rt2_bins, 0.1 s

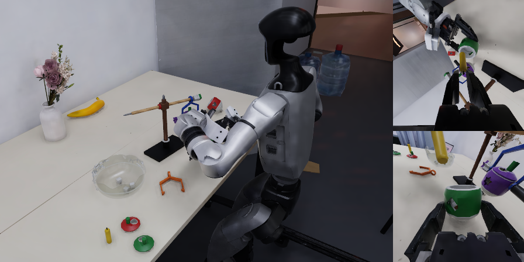R 244 -20 63, 67 69 -27, 74 -62 26, 60. L 228 56 150, 27 -81 -52, 26 58 -77, 12. Camera -264 889 718, 46 -72 -52, -84 -54 0

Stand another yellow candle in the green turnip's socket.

0 128 128 128 128 128 128 120 131 124 129 139 122 122 255
